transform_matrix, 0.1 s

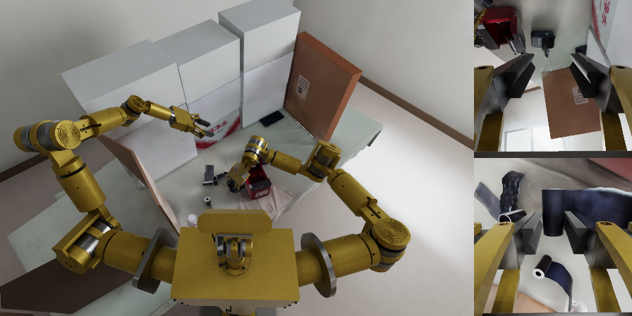R 427 41 96, 19 23 -95, -65 -70 -30, 28. L 562 138 382, 34 -56 -75, 92 35 16, 45. Camera -193 -15 1255, 56 2 -83, 2 -100 -1
right matrix: 0.737 -0.647 0.194 0.427 -0.675 -0.699 0.235 0.041 -0.016 -0.304 -0.952 0.096; gripper: 0.028
left matrix: -0.173 0.923 0.344 0.562 0.751 0.349 -0.560 0.138 -0.637 0.162 -0.754 0.382; gripper: 0.045

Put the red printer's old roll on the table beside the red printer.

right matrix: 0.751 -0.633 0.187 0.426 -0.660 -0.714 0.234 0.048 -0.014 -0.300 -0.954 0.085; gripper: 0.024
